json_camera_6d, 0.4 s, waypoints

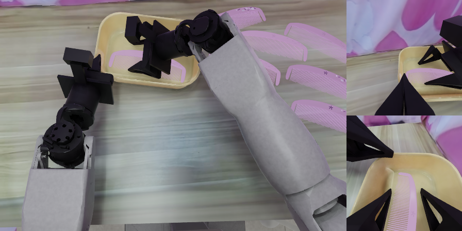R -94 -144 621, -80 7 60, 7 -98 21, 68. L -164 -122 566, 10 -82 56, 99 15 3, 0. Camera 624, 5 -17 -98
{"right": {"position": [-0.094, -0.144, 0.621], "rotation": [-0.596, -0.210, -0.775, 0.073, -0.975, 0.208], "gripper": 0.068}, "left": {"position": [-0.164, -0.122, 0.566], "rotation": [0.107, -0.555, -0.825, 0.989, 0.145, 0.031], "gripper": 0.000}}

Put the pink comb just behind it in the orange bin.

{"right": {"position": [-0.074, -0.157, 0.538], "rotation": [-0.601, -0.196, -0.775, 0.058, -0.978, 0.202], "gripper": 0.068}, "left": {"position": [-0.164, -0.122, 0.566], "rotation": [0.107, -0.555, -0.825, 0.989, 0.145, 0.031], "gripper": 0.000}}
